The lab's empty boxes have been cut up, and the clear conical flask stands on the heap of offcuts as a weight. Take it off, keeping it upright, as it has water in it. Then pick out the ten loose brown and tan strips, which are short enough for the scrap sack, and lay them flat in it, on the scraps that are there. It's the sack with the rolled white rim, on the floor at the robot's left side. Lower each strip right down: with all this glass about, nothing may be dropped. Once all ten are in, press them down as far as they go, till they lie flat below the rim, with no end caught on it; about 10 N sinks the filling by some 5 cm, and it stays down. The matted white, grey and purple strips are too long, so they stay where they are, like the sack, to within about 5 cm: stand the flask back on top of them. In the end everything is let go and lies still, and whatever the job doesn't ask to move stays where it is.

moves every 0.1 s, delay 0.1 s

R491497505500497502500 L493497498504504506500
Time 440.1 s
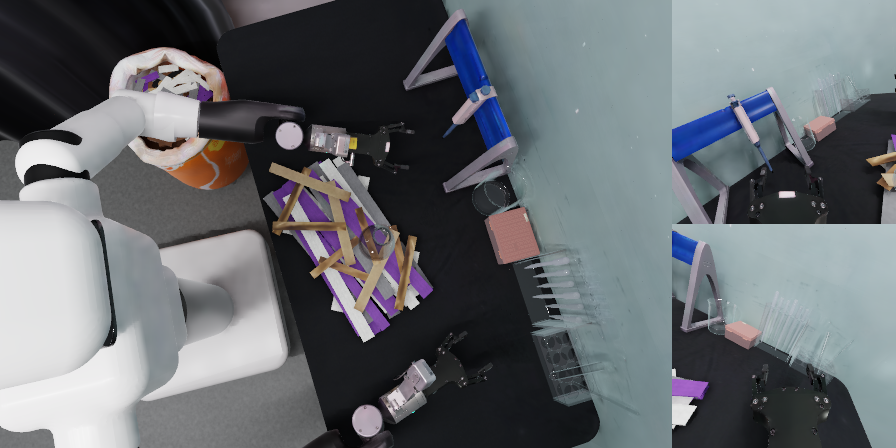C580 R571753230585508552551464422070e447730157 L541757336599511491488535407069e399728346

R481494509501494504500 L485493495508508512500
R476492511501492504500 L482488496511510513500
R475494510500492504500 L481488496511510513500
R475494511500492505500 L481490496510510513500
R475493512501492505500 L482489495510510513500
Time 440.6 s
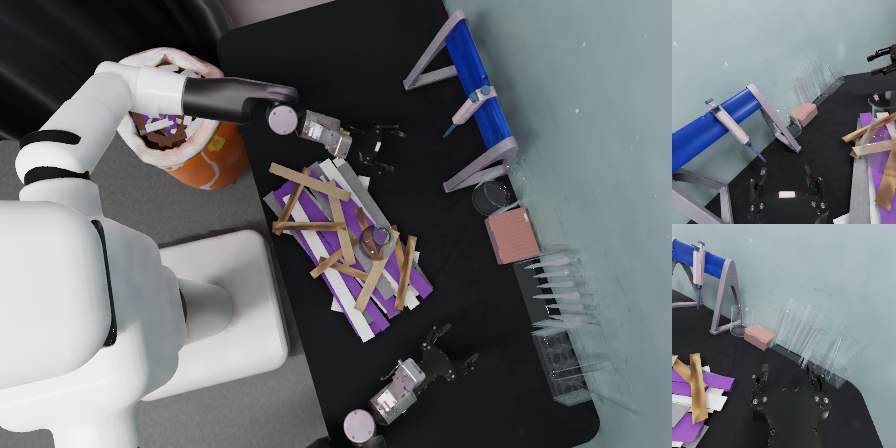C580 R561750235578513562562469428070e444727152 L533755334592534481466543416069e395719356

R475493512501492504500 L482489495511510514500
R475494512500492505500 L482489494511510513500
R475494512500492505500 L482489495511510513500
R475492512501492504500 L482491496510510513500
R475494513501492505500 L483490496510509513500
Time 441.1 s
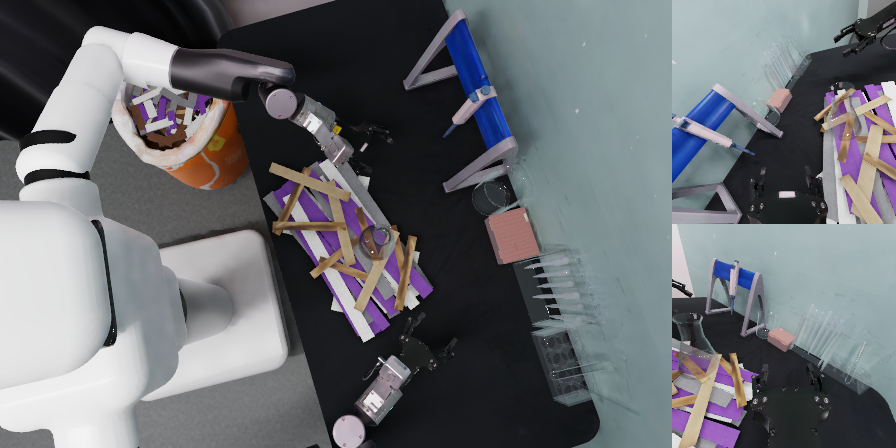C580 R549746242567518572574476437070e441724147 L523752331575561474441544432069e396706365

R475495513500492505500 L482491496511509513500
R476494514500492504500 L482491495511510513500
R476494514501492504500 L482492496510510513500
R476494515501491505500 L483492495510510513500
R476495515500491505500 L483493495511510513500
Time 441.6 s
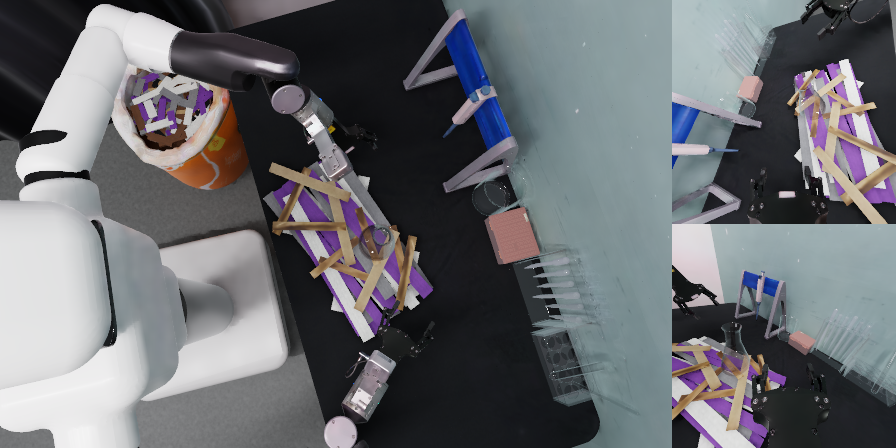C580 R536743249554522581584484448070e441721143 L512750329552582476420536452069e403698369

R477495516500492504500 L483493495510510512500
R477495517501492504500 L483494493510510512500
R477496518501492505500 L483495494510510513500
R479496518501492505500 L483496493509510513500e525479501
R488496512501495502500 L492496496506505507500e516479502
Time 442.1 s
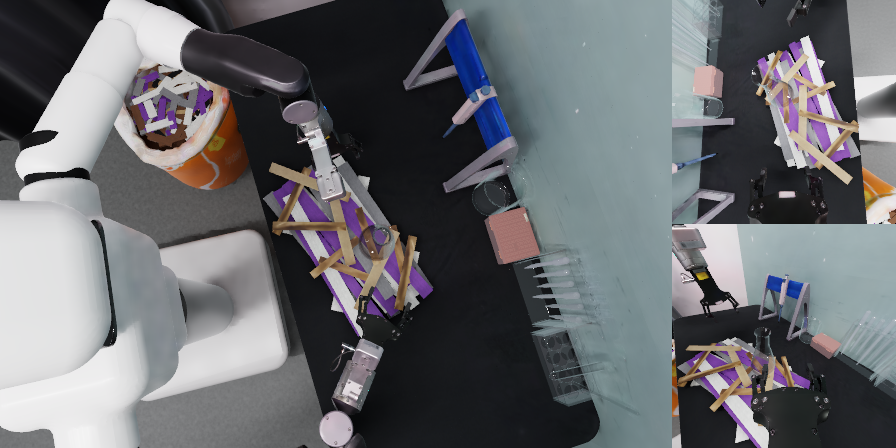C580 R525742257540525588592492461070e442720143 L501749327526595484406521473069e413691370

R491497511501496502500 L493497499506505506500
R489499513501495503500 L490498498506506508500
R489499514501495503500 L490498497506506507500
R493499510500497502500 L495497500505504504500
R495499508500498501500 L495498500504503504500
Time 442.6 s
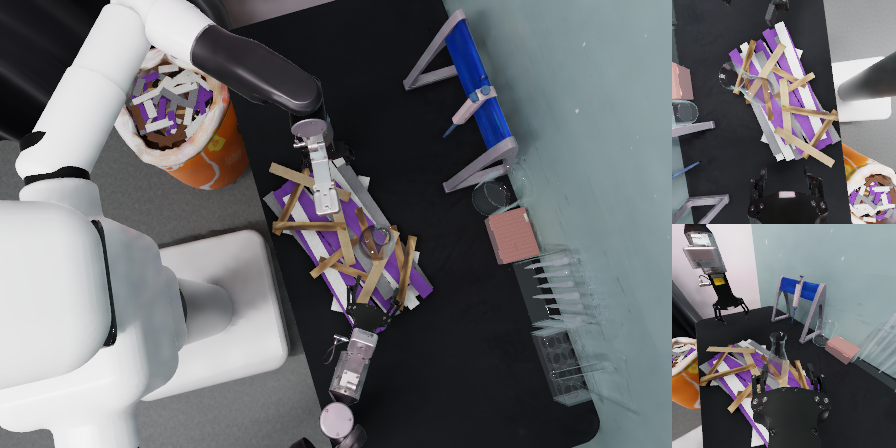C580 R519741263531526591595497468070e444721145 L496748325512599492402510483069e421680370

R495499508501497501500 L494499498504503505500
R495500508501497501500 L494499499504503505500
R497501507500498501500 L495499499504503504500
R497501507500498501500 L495499500504503504500
R497500507500498501500 L495499499503504504500
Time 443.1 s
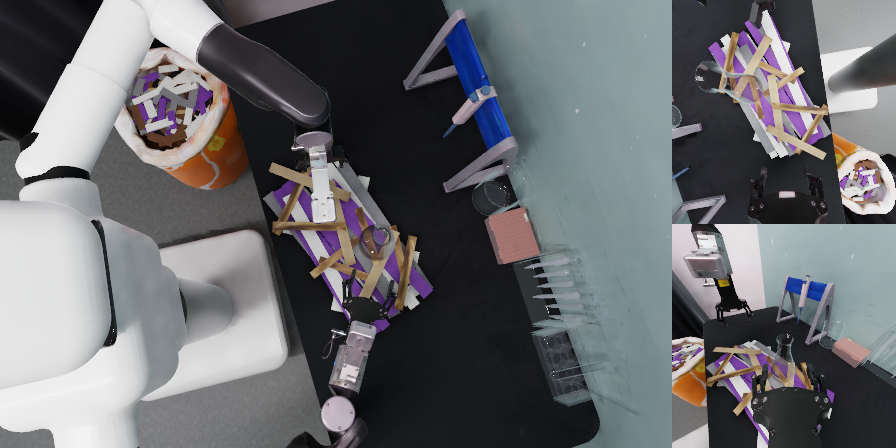C580 R517741266527526593596499472070e445722146 L492748325503600497401503489069e426672369

R498500505 L497499500502503502500
R499500502
Le502492499
Le502493499
hold
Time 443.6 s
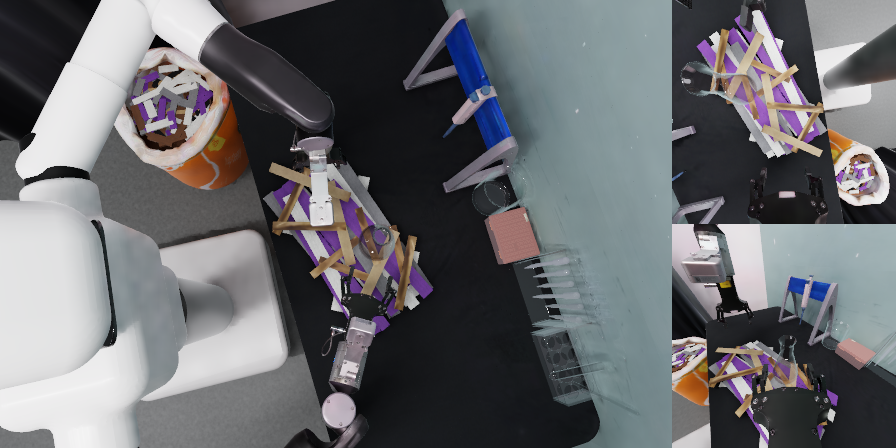C580 R516741268526526593596499474070e446722147 L491748324500600499400500491069e428668369

hold
hold
hold
hold
hold
